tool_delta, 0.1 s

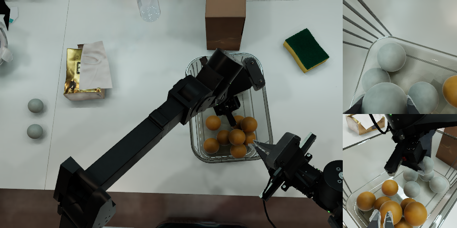R 126 711 113, -69 37 62, 66 -2 75, 6. L 69 762 262, 34 88 34, 37 21 -91, 33. Camera 845, -8 96 26, 100 8 0

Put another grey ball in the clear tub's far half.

R480499501500492503501 L503504518500504507489
